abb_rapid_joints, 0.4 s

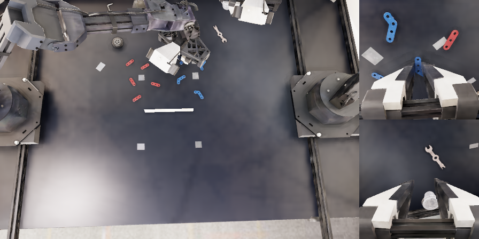R joints -46 2 24 2 61 -125, 244 -207 122, 1 7 -100, 18 98 7, 28. L joints 18 47 -26 0 70 145, 166 -47 13, -1 1 -100, 61 79 0, 8. Camera -232 -22 785, 25 -1 -97, -3 -100 0
T_ROB_R: MoveAbsJ [-45.6,1.9,23.8,1.7,61.3,-125.3], vmax, fine, tool0;
T_ROB_R: g_MoveTo 28.1;
T_ROB_L: MoveAbsJ [17.8,47.0,-26.5,-0.2,70.4,145.5], vmax, fine, tool0;
T_ROB_L: g_MoveTo 8.1;

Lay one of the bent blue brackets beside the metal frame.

T_ROB_R: MoveAbsJ [-42.2,1.8,33.8,1.1,52.1,-117.3], vmax, fine, tool0;
T_ROB_R: g_MoveTo 27.2;
T_ROB_L: MoveAbsJ [19.2,42.4,-23.7,-0.3,71.6,145.2], vmax, fine, tool0;
T_ROB_L: g_MoveTo 1.5;
